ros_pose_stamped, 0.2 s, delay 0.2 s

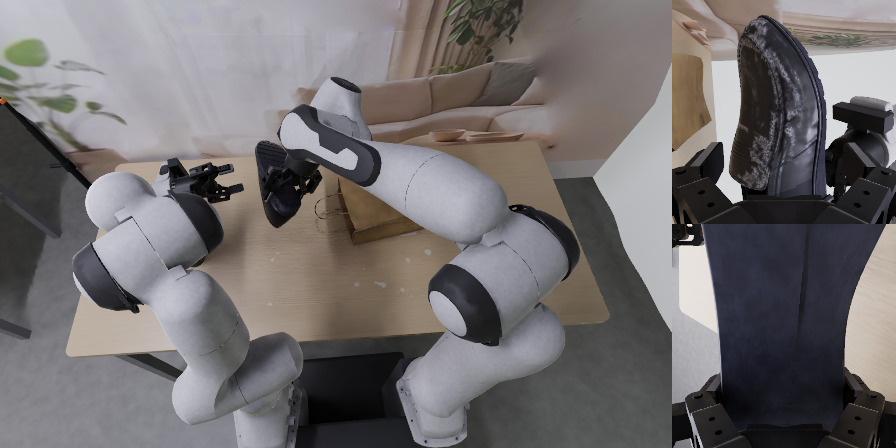R 409 134 344, -22 50 -84, 21 -82 -54, 71. L 494 255 327, 18 -98 7, -6 6 100, 85. Camera -147 36 1157, 50 -3 -86, -8 -100 -1
right_pose: {position: {x: 0.4094, y: 0.1338, z: 0.3440}, orientation: {x: -0.950, y: -0.134, z: 0.077, w: 0.272}}
right_gripper: {position: 0.0710}
left_pose: {position: {x: 0.4937, y: 0.2545, z: 0.3274}, orientation: {x: 0.681, y: 0.045, z: 0.086, w: 0.726}}
left_gripper: {position: 0.0846}

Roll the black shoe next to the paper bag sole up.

right_pose: {position: {x: 0.3461, y: 0.1891, z: 0.2651}, orientation: {x: -0.980, y: -0.129, z: 0.112, w: 0.105}}
right_gripper: {position: 0.0311}
left_pose: {position: {x: 0.4909, y: 0.3119, z: 0.3070}, orientation: {x: 0.830, y: 0.052, z: 0.060, w: 0.553}}
left_gripper: {position: 0.0845}
